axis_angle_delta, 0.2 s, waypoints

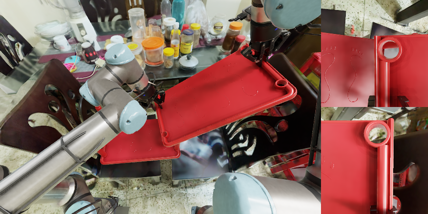R 497 -345 613, 10 -44 -89, 21 -87 45, 15. L 436 35 403, 8 -32 -94, 22 -92 33, 29. Camera 61 -20 909, 60 6 -80, 6 -100 -3

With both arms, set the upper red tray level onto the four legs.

right position: 0.0 0.0 0.0; rotation: -0.13 0.22 -0.97 0.1; gripper: 0.0
left position: 0.0 -0.2 -0.6; rotation: 0.53 0.82 0.20 0.2; gripper: 0.0
